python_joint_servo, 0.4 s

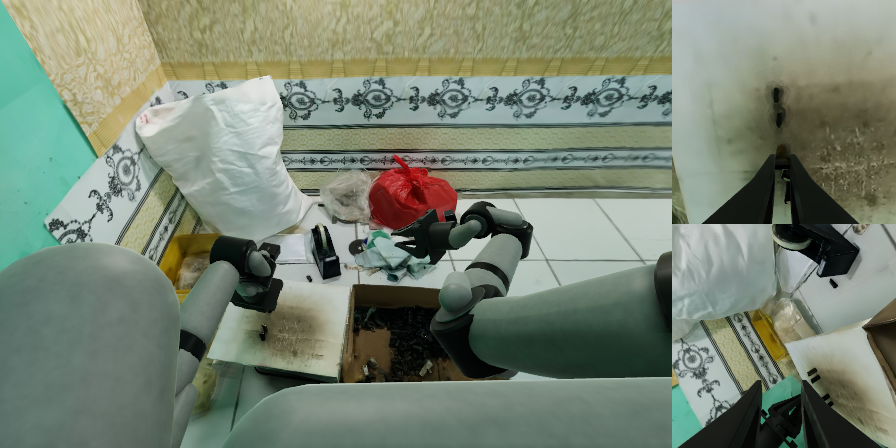R joints -11 -30 50 -81 42 89 17, 563 -81 286, 44 72 -53, -50 -29 -81, 25. L joints 1 26 -12 -103 23 77 2, 466 226 181, 21 -2 -98, -23 -97 -3, 9. Torso joints 127. Base. Camera 62 60 844, 70 0 -71, -1 -100 -1
right.servo_j([-0.197, -0.530, 0.878, -1.420, 0.729, 1.556, 0.296])
right.gripper.move(0.025)
left.servo_j([0.014, 0.455, -0.202, -1.792, 0.394, 1.338, 0.034])
left.gripper.move(0.009)
torso.move(0.127)
base.move(0.000, 0.000, 0.000)

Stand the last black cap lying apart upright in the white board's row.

right.gripper.move(0.026)
left.servo_j([0.011, 0.455, -0.222, -1.734, 0.373, 1.288, 0.025])
left.gripper.move(0.000)
